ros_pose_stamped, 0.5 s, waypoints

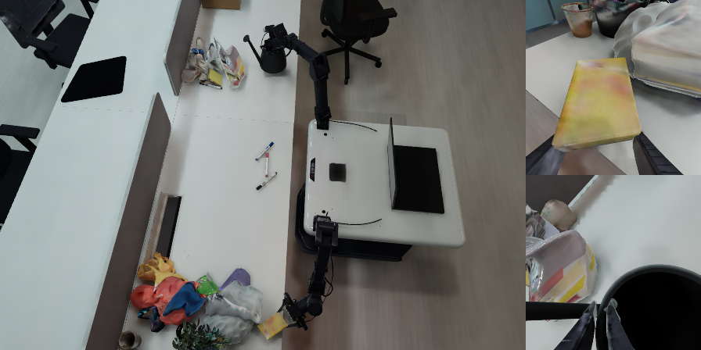R 362 -673 201, 60 -44 -67, -75 -60 -28, 11. L 157 765 47, 75 52 -42, 58 -82 2, 60. Camera 223 923 1721, 4 -45 -89, -100 -10 0
right_pose: {position: {x: 0.3625, y: -0.6727, z: 0.2010}, orientation: {x: 0.798, y: -0.444, z: 0.405, w: 0.048}}
right_gripper: {position: 0.0109}
left_pose: {position: {x: 0.1569, y: 0.7649, z: 0.0472}, orientation: {x: -0.801, y: -0.261, z: -0.516, w: 0.155}}
left_gripper: {position: 0.0603}

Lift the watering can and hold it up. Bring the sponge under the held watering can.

right_pose: {position: {x: 0.3603, y: -0.6714, z: 0.2072}, orientation: {x: 0.795, y: -0.442, z: 0.411, w: 0.055}}
right_gripper: {position: 0.0000}
left_pose: {position: {x: 0.1579, y: 0.7639, z: 0.0492}, orientation: {x: -0.802, y: -0.258, z: -0.516, w: 0.156}}
left_gripper: {position: 0.0448}
